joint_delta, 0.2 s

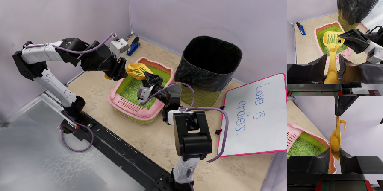R joints 43 93 42 62 -45 -59, 264 73 245, 3 99 12, 41 -12 91, 28. L joints -68 58 75 -59 -44 -30, 190 132 305, 84 -22 -50, -27 -96 -3, 45. Camera -272 -337 938, 50 39 -78, 61 -79 0

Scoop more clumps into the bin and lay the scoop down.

R500500500500500500493 L496500500498500499501
